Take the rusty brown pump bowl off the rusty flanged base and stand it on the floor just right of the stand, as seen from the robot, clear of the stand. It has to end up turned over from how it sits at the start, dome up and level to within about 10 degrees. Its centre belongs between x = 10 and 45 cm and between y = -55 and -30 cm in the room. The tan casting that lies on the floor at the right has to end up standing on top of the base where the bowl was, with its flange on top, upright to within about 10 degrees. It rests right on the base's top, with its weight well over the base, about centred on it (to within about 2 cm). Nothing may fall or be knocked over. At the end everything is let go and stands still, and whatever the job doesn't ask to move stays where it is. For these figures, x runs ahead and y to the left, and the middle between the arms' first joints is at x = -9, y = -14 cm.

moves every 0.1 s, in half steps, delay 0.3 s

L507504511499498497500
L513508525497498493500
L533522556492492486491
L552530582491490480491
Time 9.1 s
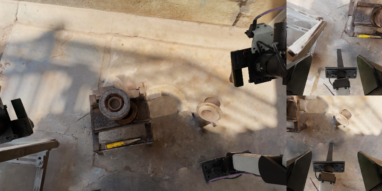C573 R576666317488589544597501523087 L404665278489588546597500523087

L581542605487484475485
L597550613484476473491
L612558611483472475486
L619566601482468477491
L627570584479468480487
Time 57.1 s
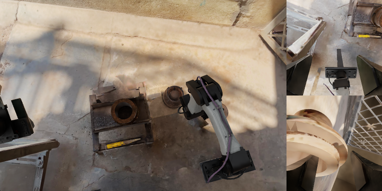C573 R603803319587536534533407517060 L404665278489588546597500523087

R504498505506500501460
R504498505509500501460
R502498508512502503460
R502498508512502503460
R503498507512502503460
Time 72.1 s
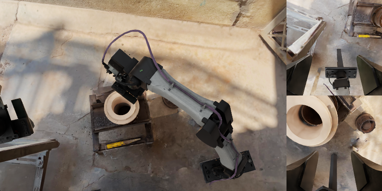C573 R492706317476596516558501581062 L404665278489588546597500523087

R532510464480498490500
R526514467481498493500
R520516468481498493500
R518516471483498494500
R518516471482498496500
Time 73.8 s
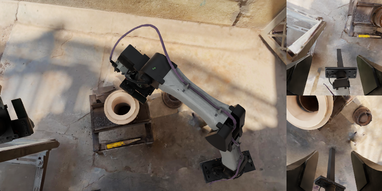C573 R498701314478597514558501582062 L404665278489588546597500523087

R513514472483498497500
R513514472483498497500
R513514472483498497500
R512514474485498498500
R509512478488500497500
R505506484491500499500
R502500489
R501500491
R501500491
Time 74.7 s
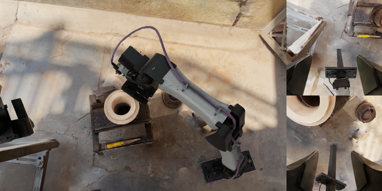C573 R500702312480598510557503582062 L404665278489588546597500523087

R501500491
R501500494
R503500495
R502500497
R502500497
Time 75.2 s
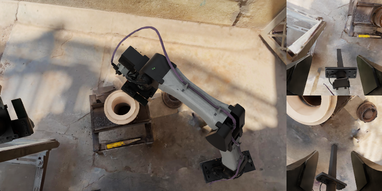C573 R500702311480598508557505582062 L404665278489588546597500523087

hold
hold
hold
hold
hold
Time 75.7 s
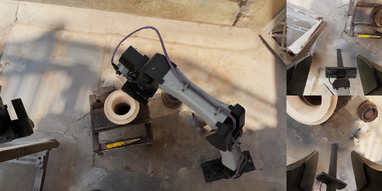C573 R500702311480598508557505582062 L404665278489588546597500523087

hold
hold
hold
hold
hold
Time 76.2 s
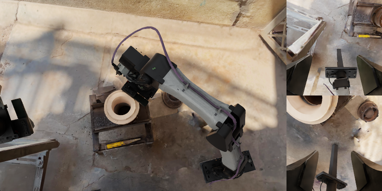C573 R500702311480598508557505582062 L404665278489588546597500523087

done
